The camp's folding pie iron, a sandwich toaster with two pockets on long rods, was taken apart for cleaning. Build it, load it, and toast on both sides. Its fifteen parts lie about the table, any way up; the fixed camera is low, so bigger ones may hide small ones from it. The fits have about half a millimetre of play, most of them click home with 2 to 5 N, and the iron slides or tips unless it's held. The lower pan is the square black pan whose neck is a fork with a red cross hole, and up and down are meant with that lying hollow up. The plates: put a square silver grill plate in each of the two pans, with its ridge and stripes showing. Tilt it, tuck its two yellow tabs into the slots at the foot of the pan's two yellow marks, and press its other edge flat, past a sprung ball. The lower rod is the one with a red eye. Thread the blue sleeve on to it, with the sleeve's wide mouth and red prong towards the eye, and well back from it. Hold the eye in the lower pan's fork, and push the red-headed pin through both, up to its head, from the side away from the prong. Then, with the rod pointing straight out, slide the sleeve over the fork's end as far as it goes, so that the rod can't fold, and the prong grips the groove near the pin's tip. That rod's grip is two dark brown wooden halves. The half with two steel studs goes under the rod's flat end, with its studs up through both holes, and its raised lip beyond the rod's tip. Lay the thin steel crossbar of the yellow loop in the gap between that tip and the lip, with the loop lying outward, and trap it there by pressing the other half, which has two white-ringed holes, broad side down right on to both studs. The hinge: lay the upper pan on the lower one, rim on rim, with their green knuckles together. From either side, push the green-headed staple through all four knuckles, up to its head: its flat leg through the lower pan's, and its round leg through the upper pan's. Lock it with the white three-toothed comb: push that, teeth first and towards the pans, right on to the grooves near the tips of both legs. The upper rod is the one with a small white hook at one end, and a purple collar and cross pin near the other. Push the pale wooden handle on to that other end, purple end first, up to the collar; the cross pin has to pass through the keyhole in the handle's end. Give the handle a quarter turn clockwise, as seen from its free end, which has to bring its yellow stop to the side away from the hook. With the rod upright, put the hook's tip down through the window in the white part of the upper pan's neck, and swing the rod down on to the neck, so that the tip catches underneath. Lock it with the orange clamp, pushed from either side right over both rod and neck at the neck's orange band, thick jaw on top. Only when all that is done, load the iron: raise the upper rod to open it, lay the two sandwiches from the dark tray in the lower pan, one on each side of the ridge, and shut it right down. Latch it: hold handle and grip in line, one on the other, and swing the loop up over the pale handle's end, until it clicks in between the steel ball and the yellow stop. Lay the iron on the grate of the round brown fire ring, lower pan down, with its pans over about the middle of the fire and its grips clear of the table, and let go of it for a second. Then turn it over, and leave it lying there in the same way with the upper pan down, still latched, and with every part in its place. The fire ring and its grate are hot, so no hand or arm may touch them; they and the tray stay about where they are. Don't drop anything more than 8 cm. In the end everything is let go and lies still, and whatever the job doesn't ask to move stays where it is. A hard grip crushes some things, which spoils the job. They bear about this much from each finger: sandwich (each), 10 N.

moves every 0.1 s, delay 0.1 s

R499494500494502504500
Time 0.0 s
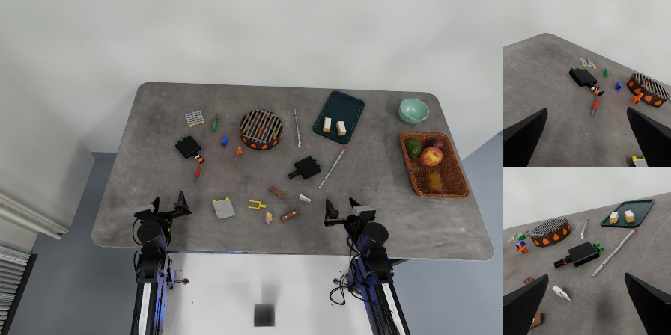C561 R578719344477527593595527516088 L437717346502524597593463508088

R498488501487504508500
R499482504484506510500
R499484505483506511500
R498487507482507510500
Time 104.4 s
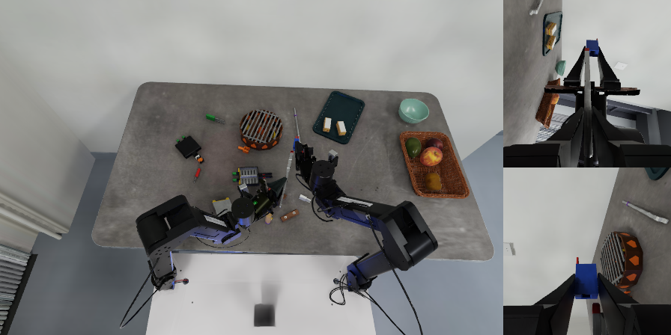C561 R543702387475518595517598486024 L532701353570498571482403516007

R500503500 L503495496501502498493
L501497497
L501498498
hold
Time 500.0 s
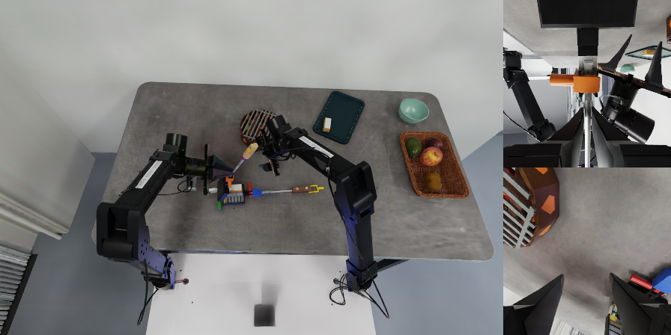C561 R511728388457587524531539413052 L491699357594535506495497600006

R518496524513493493500
R521499524513493492500
R526501527514492491500
R520501522512493492500
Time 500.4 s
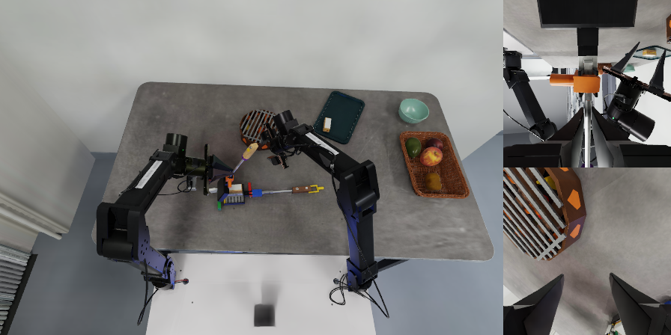C561 R519727396461586533541548423052 L491699357594535506495497600006

R522501522512492491500
R528501525513492489500
R522501521512493490500
R524500521512493489500
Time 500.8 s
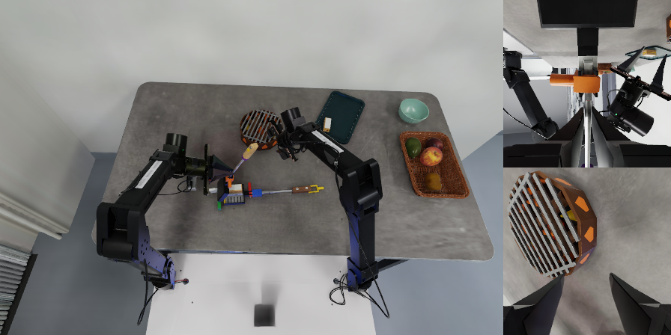C561 R527727404467585541553553433052 L491699357594535506495497600006

R529500524512492488500
R524499520510493489500
R525499520510493488500
R531497523511493486500
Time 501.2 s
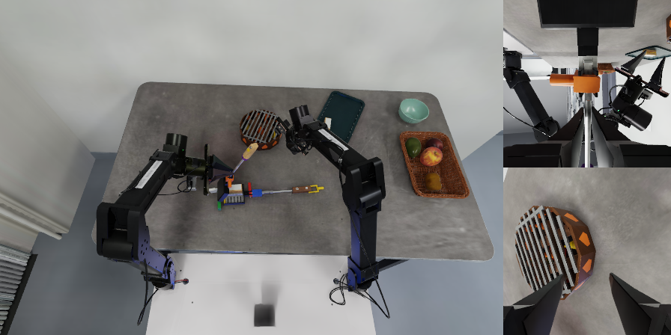C561 R537727411474584548564552444052 L491699357594535506495497600006

R525497520510494489500
R527497519510494488500
R531498520510493486500
R526498517509494487500
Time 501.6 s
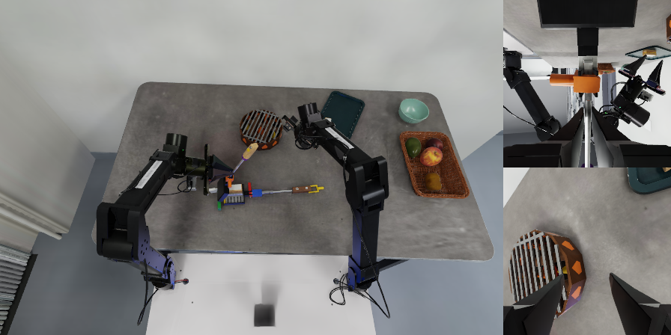C561 R547727417482582555575548454052 L491699357594535506495497600006

R528500517508494486500
R533502518508494484500
R528502516507494486500
R529503515507494486500
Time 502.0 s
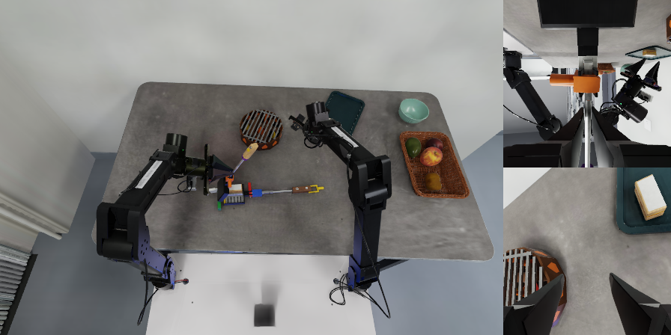C561 R559727423492579561586537464052 L491699357594535506495497600006

R533504516507494484500
R528503514506495486500
R529504514506495485500
R531504514506495485500
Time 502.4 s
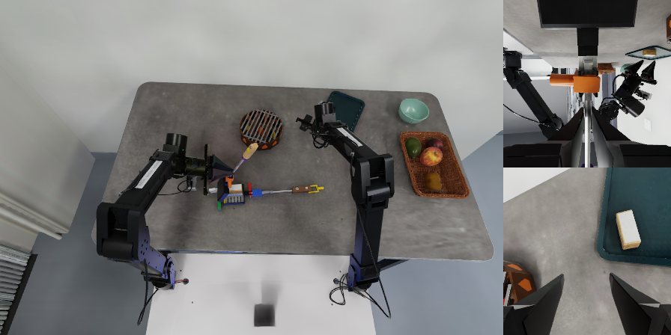C561 R568729426500576565592526470052 L491699357594535506495497600006

R530505513505495485500
R524505512504496488500
R520504511503497490500
R516504509503498492500
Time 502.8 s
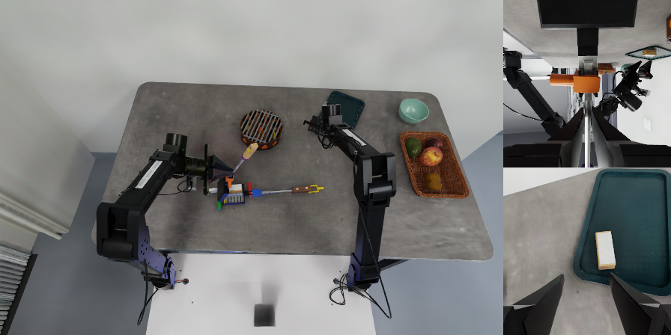C561 R578731430509573568596512475052 L491699357594535506495497600006

R512503508502498494500
R510501508503498495500
R509501507502499495500
R508500507503499496500
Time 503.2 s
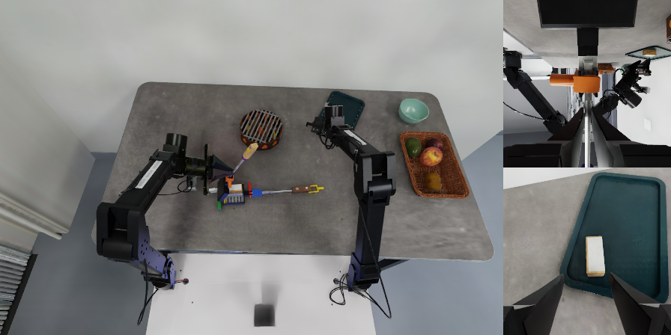C561 R582734431512572568597506477052 L491699357594535506495497600006

R508501507502499496500
R507500507502499496500
R506500505502499496500
R505498505502499498500
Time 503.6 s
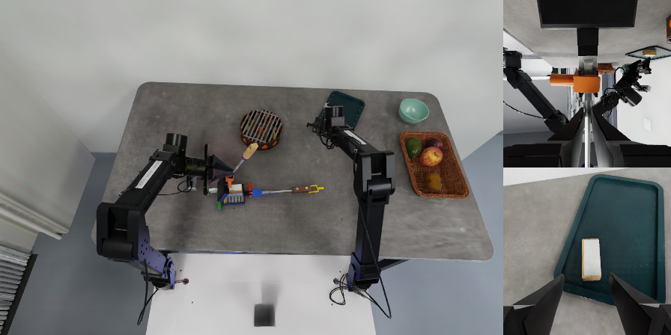C561 R584735433514572569598502478052 L491699357594535506495497600006

R503497504
R501498503
R500498503
R500498503
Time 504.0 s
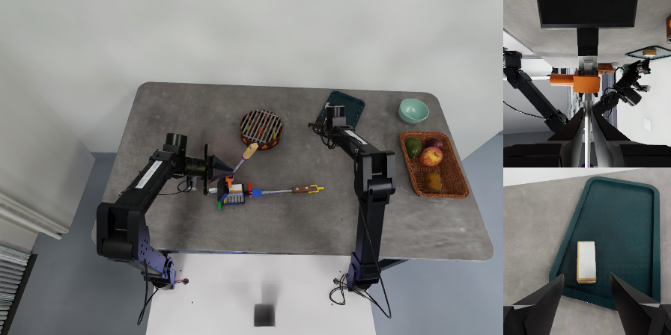C561 R586735433515571569597502477052 L491699357594535506495497600006

R500498503
R500498503
R500499502
hold
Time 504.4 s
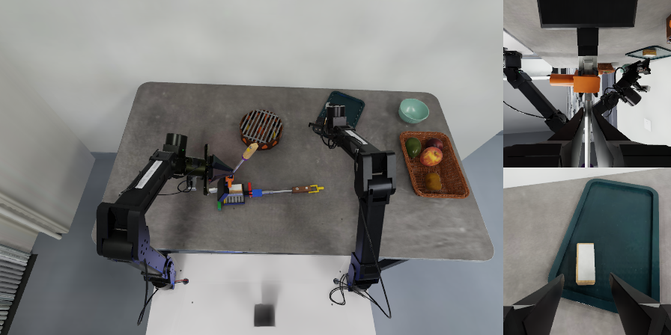C561 R586734433515570569598501478052 L491699357594535506495497600006

hold
hold
hold
R500505504500500500495
R501508507500500500495
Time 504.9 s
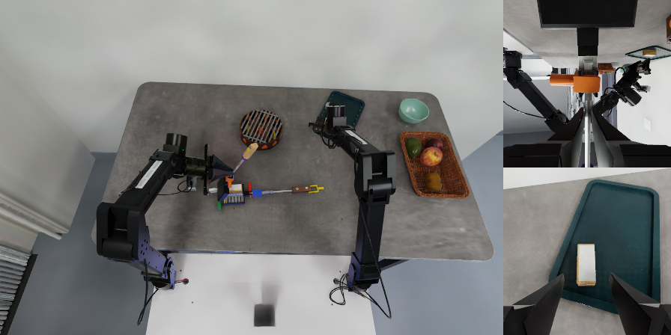C561 R586734434514570570598502478051 L491699357594535506495497600006

R501510507500500500495
R501508506500500500495
R501505505500500500495
R501504505500500500495
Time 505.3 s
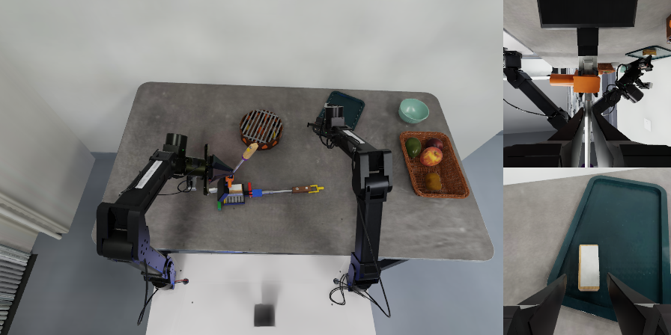C561 R585738436514570570598502479045 L491699357594535506495497600006

R501505505500500500495
R501506505
R501504504
R500501502500500500495
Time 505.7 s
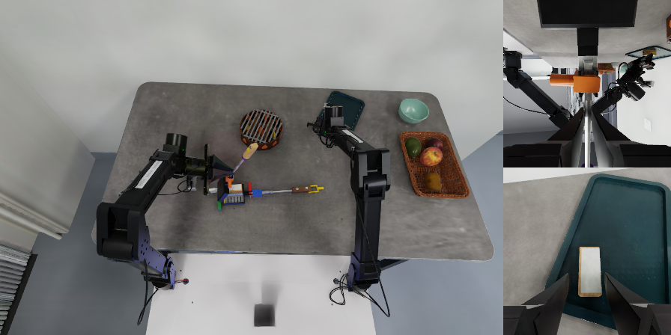C561 R586740438514570570598502479040 L491699357594535506495497600006

R500500500500500500495
R500500500500500499495
R500501500500500500495
R501500500
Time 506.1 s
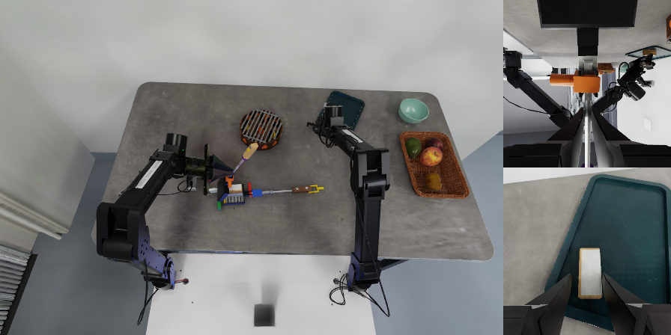C561 R586740439514570570598501479034 L491699357594535506495497600006

R501500499
hold
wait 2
R500500500500500500495
R500500500500500500495
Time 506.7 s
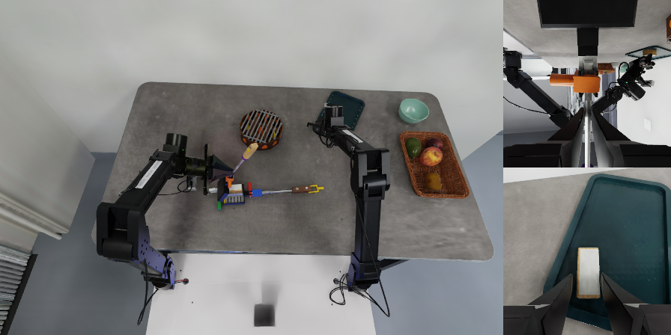C561 R586740438514570570598501479030 L491699357594535506495497600006

R500500500500500500495
hold
hold
hold
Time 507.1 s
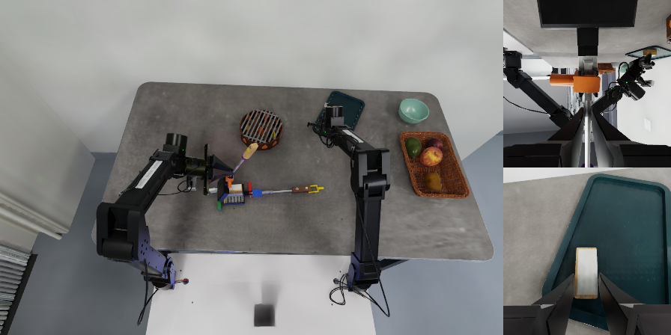C561 R586740438514570570598501479026 L491699357594535506495497600006

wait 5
R492490498500498499500
R486480497499495499500
R475476494498490499500
R465477492498486499500
R467484492498487499500
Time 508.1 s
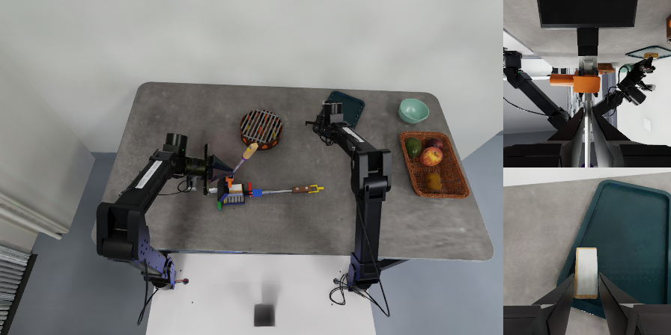C561 R581734437510571570599501486026 L491699357594535506495497600006

R467488490497486499500
R467488488497485498500
R465486487498485498500
R463485486498484499500
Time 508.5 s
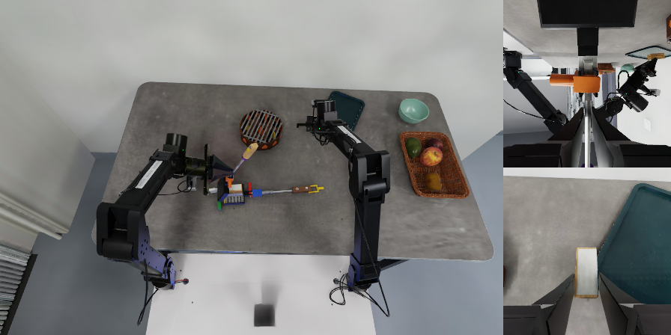C561 R569730433499574568600499503026 L491699357594535506495497600006

R463487484498484499500
R466489483498485499500
R466488482498485499500
R466488480498484499500
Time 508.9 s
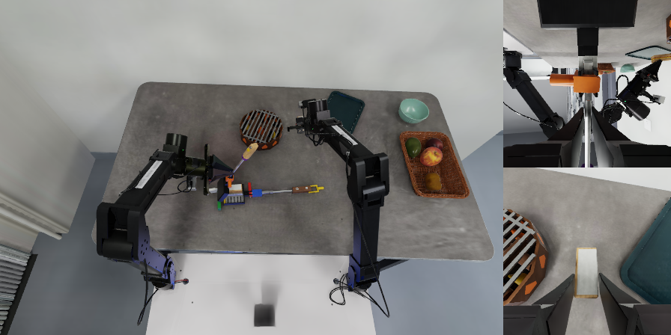C561 R555726428486575565598499522026 L491699357594535506495497600006

R467488480498484499500
R467487479499484499500
R467487477499484499500
R468487477499484499500
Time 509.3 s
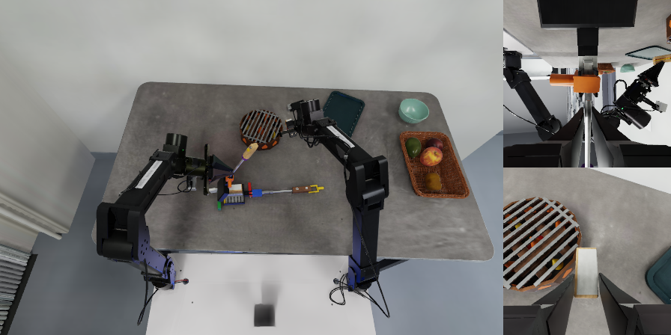C561 R543722421475577560592499540026 L491699357594535506495497600006

R469489476499484499500
R469490475499483499500
R470491475499484500500
R470494473500483500500
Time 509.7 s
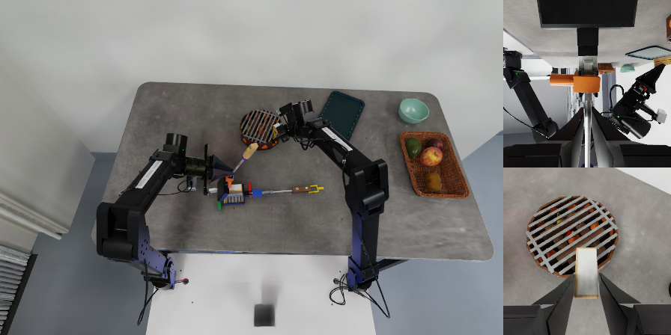C561 R532718413465577553582499557026 L491699357594535506495497600006

R470497472500483500500
R472498474500484500500
R473501473500484501500
R473504471500483501500
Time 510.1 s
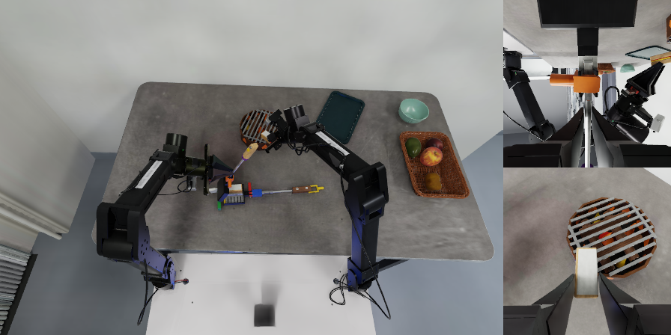C561 R520718402454578543568499573026 L491699357594535506495497600006

R473504473500484501500
R473503472501484502500
R474504471502484502500
R475504472502484502500
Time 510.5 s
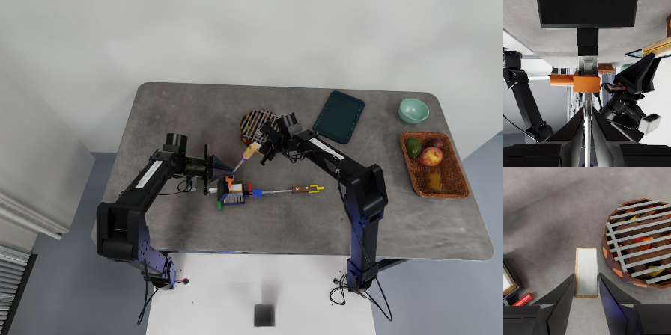C561 R512721393447578534555500584026 L491699357594535506495497600006

R476504470501483503500
R477504468501483503500
R478503469501484503500
R478503468502484503500
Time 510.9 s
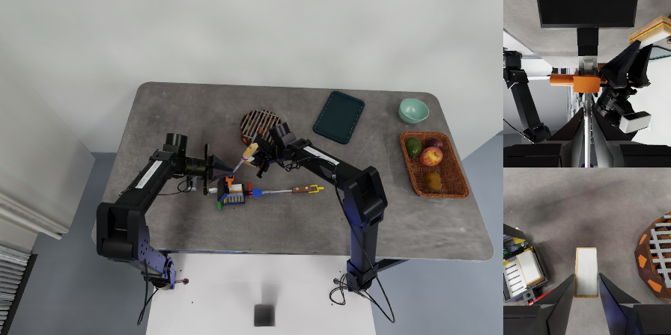C561 R503725380439576522536501593026 L491699357594535506495497600006

R479503466502483504500
R481502467502484504500
R482503466501484504500
R483503467501484504500
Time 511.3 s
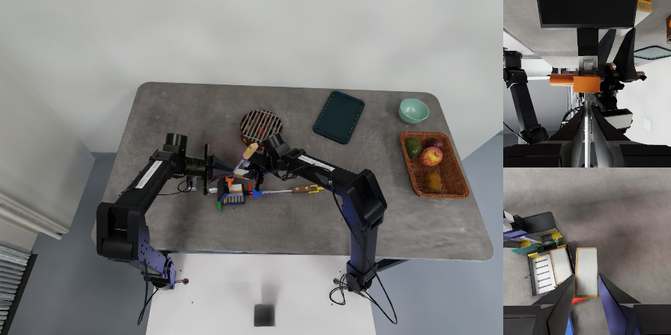C561 R497727370434574512520501598026 L491699357594535506495497600006

R485503469501485504500
R489501478501489503500
R492502483501492503500
R494504486501493503500
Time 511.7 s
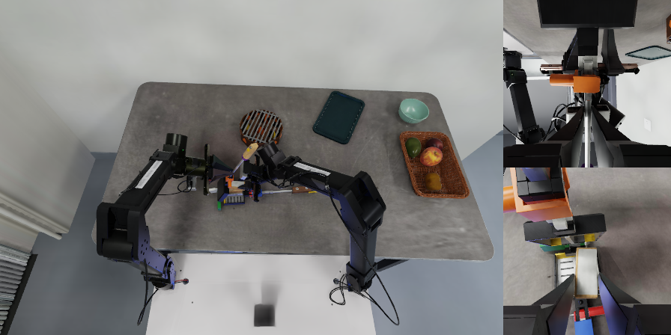C561 R493730361431572503505501600026 L491699357594535506495497600006

R495505486501494502500
R495503488501495502500
R495503490500495502500
R495501491500496502500
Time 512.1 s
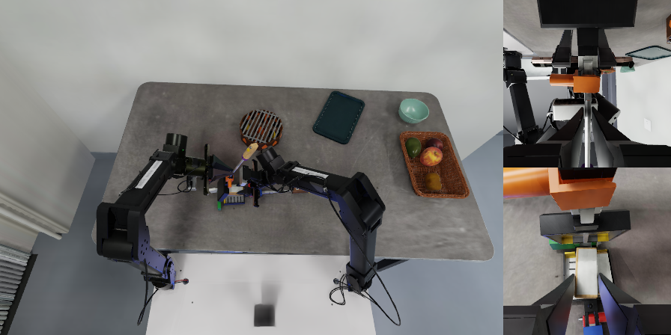C561 R492732357430572500500500600026 L491699357594535506495497600006

R496502491500496502500
R496504490499496502500
R496503491499496502500
R497501494500497501500
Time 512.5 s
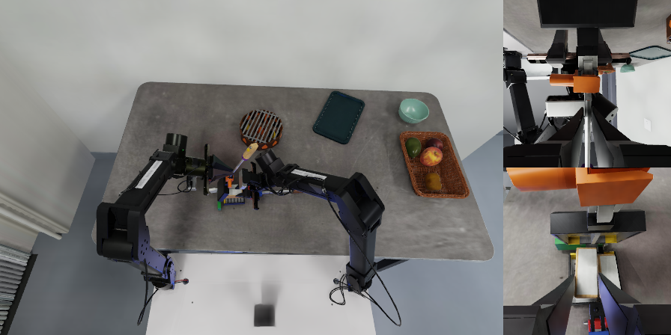C561 R491733354429571498497499600026 L491699357594535506495497600006

R498500495
R498499497
R499499497
R499499497
R499499497
R499499497
R499499498
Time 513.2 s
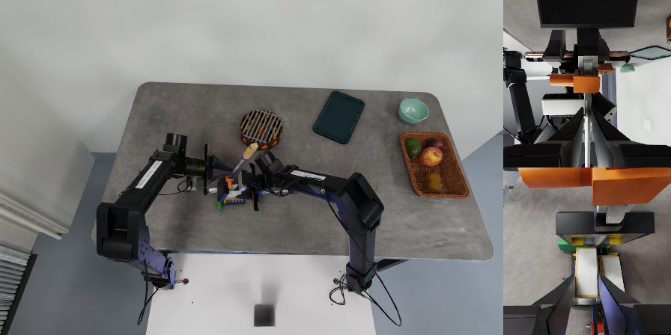C561 R491734353429570497495499600026 L491699357594535506495497600006

hold
hold
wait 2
R502503499499499500500
R504507499498498499500
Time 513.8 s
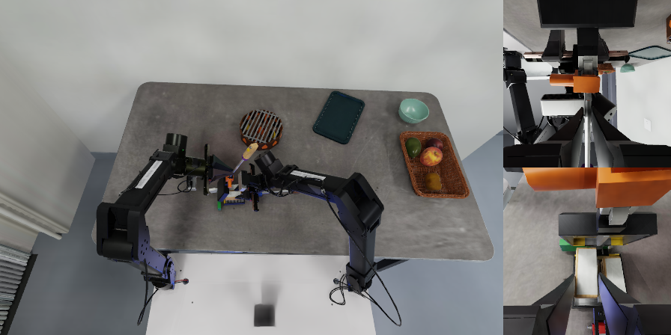C561 R490734353429570496494499600026 L491699357594535506495497600006

R504509500
R503511501
R500506501
R500506502
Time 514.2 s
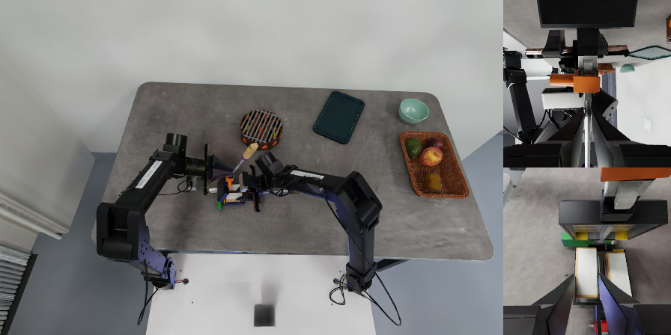C561 R491737352430571494492501600026 L491699357594535506495497600006

R500507502
R500507501
R500505501
R500504502
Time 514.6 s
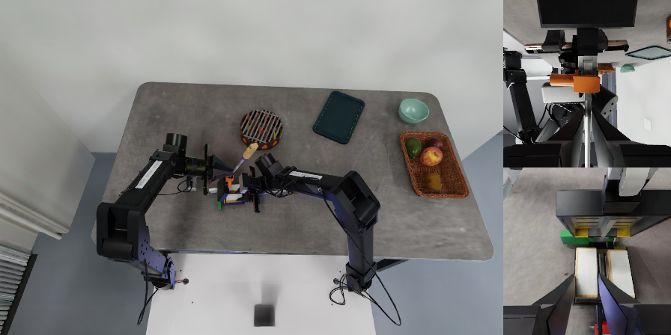C561 R491738352430571494492501600026 L491699357594535506495497600006

R500504502
R501505501
R501503501
R500502501
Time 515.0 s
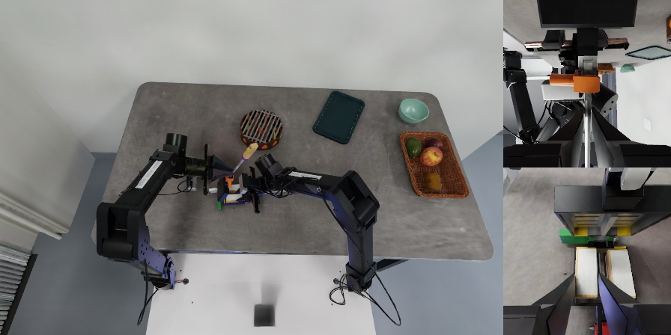C561 R491739352430571494492501600026 L491699357594535506495497600006

R500502502
R500502502
hold
hold
hold
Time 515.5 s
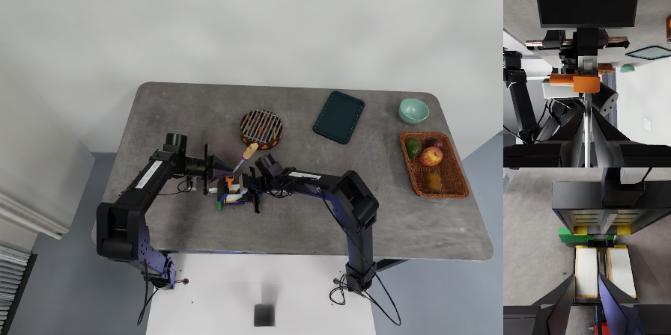C561 R491740353429571494492501600026 L491699357594535506495497600006

hold
R500500500500500500505
R500500500500500500505
hold
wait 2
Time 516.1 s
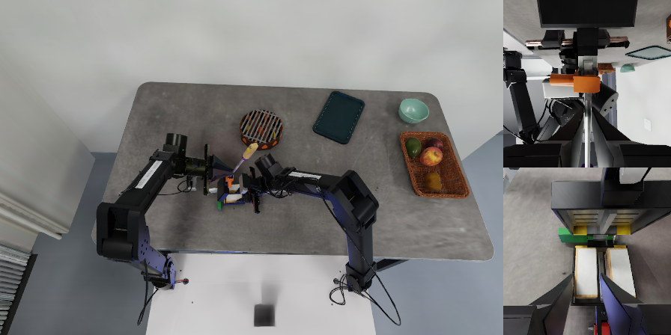C561 R491740353429571494492501600030 L491699357594535506495497600006

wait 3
R506492502
R513485505501499499500
R522480509501498498500
R528480513501498497500
R534486513499497496500
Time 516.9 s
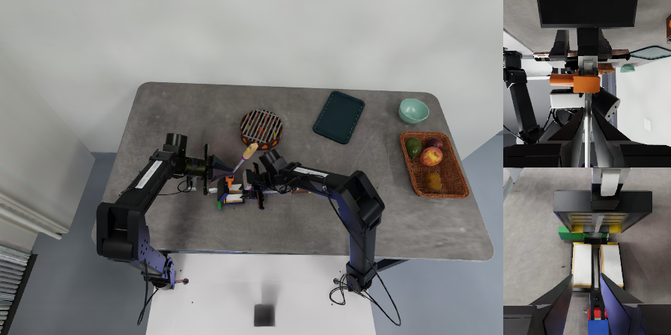C561 R496735355430572494491500600030 L491699357594535506495497600006

R535490512499497496500
R533492509499496497500
R534493507499496497500
R536493508498496498500
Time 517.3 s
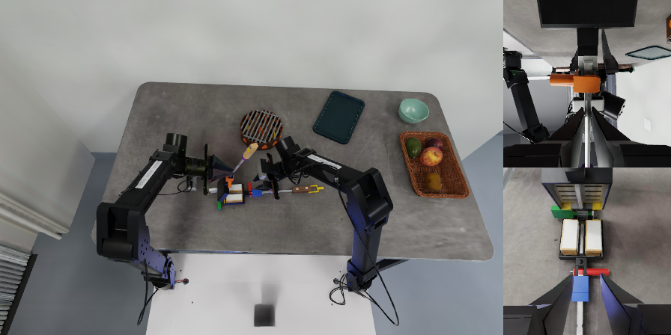C561 R509731362434574492490502599030 L491699357594535506495497600006

R536493507498496498500
R536496505498496499500 L504501500500500502494
R538500503497496500500 L508503501500500505494
R538501502496496500500 L510504502499500507494
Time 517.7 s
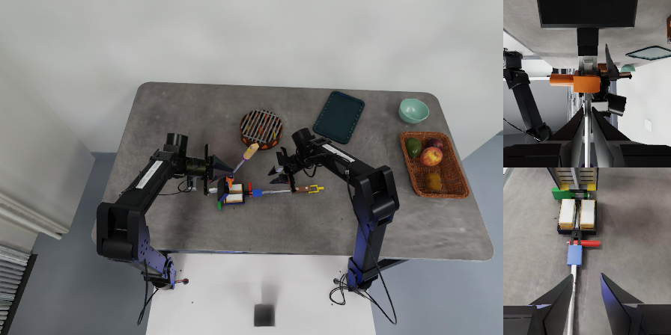C561 R523729366435575489487503599030 L491699357593536505496496600006

R537500501496496502500 L513507502499499510494
R537501499497497503500 L517509502499499512494
R536501498497497503500 L519510502499499514494
R537500497497497504500 L518511503498499514494
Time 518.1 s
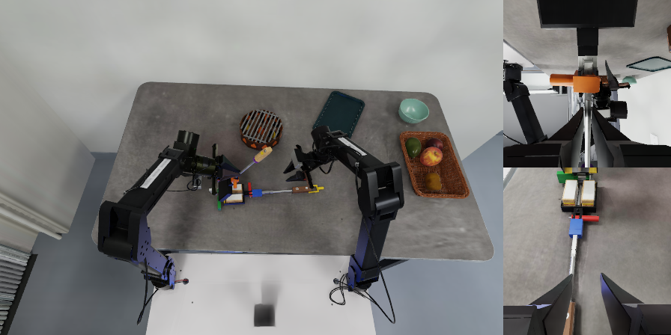C561 R538729369434574486485505599030 L497701357587548505496496600006

R537499496497498505500 L517512503498499514494
R536498495497498506500 L516513502498499514494
R536499495497499507500 L516514502499499514494
R536500494498499508500 L516515502499499514494
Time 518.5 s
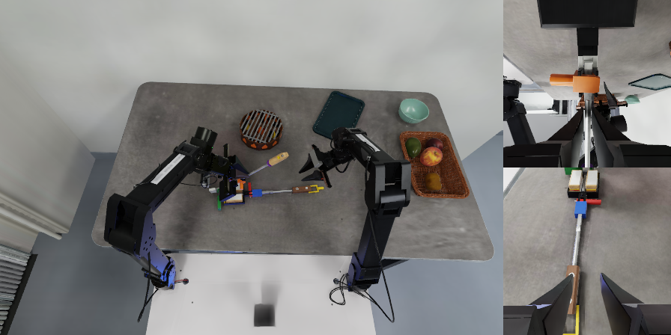C561 R552730369430570484484506598030 L503706358577563504497497600006

R535501493498500509500 L515515503499499514494
R533505493499501510500 L514516503498499514494
R532510492500502510500 L513517502499499514494
R531512492500502510500 L513517502499499514494
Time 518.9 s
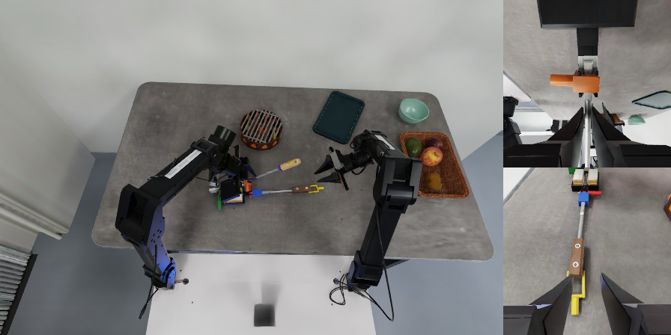C561 R566732369423562486486504599030 L509711358565576503498498600006

R526517490501503511500 L513519502499499515494
R522522489502504511500 L513522502499499517494
R515519490502503509500 L510518502499499514494
R506509494501501505500 L509521502499499515494
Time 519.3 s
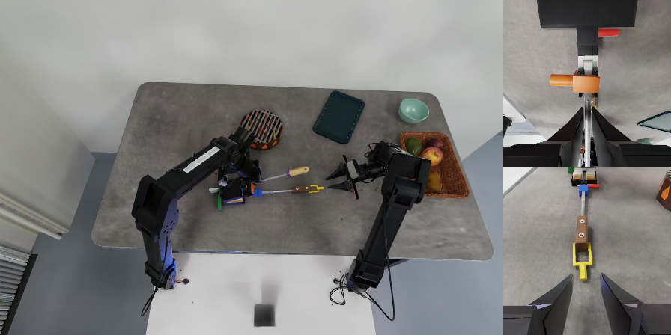C561 R577740367416553492491500600030 L514718359550587501498500600006

R500499496 L510525502499499518494
R497497496 L510531501499499521494
R497497496 L508530501500499521494
R497497496 L504521501500499514494
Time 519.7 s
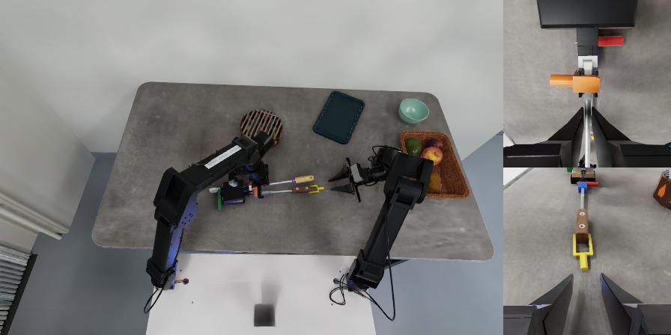C561 R579741366414551494492497600030 L518727359530596500498501600006

R497497496 L502518500500499512494
R498498496 L501517501500499512494
R498498497 L501519500500500513494
R499499499 L500516500500500511494
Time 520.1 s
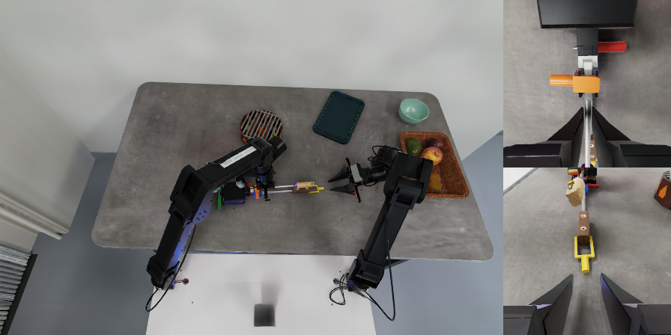C561 R578741366414550493492499600030 L519734359515599499497501600006

L499510500500499507494
L498508500500499506494
L499509500500500506494
L499511499500500507494
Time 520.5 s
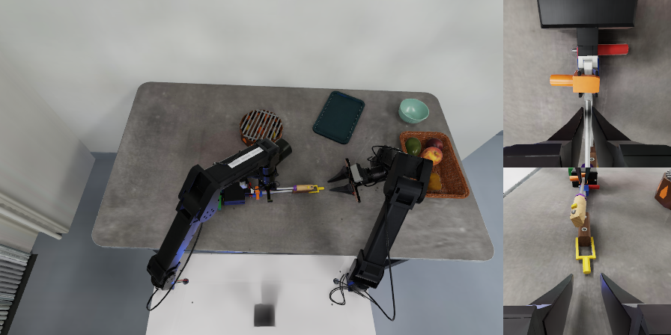C561 R578741365414550493492500600030 L520737359508600498497502600006

L498510499500500507494
L498509500500500506494
L498509500500500506494
L498508499500500505494
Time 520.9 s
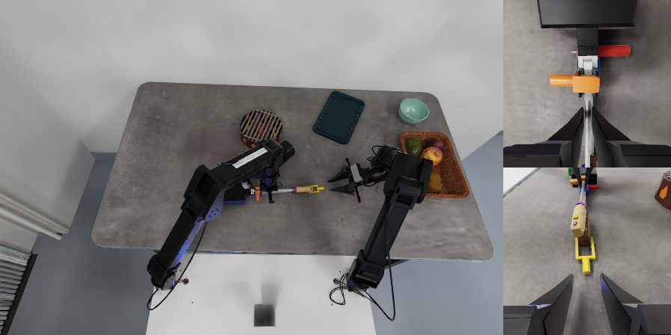C561 R578741366414550493492500600030 L520739360503600498497502600006

L497508498501500505494
L497508498501500504494
L497508498500500504494
L497508498500500504494
